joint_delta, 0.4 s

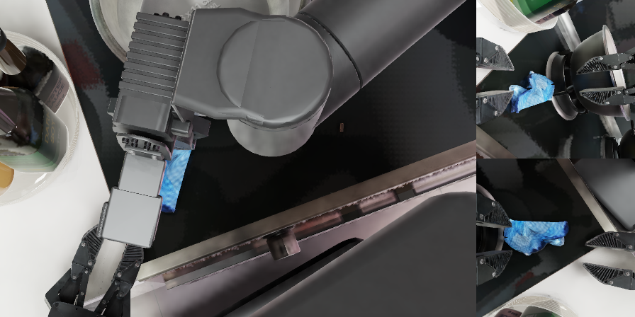R joints -80 -27 97 -126 20 53 82, 349 27 122, 13 4 -99, 63 77 11, 31. L joints 48 38 -5 -127 -1 -3 -14, 277 125 50, 68 -63 -37, -72 -65 -23, 29. Camera 148 26 797, 19 -10 -98, -46 -89 0

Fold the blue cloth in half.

R502471504453516519489501 L500500500500500500500499
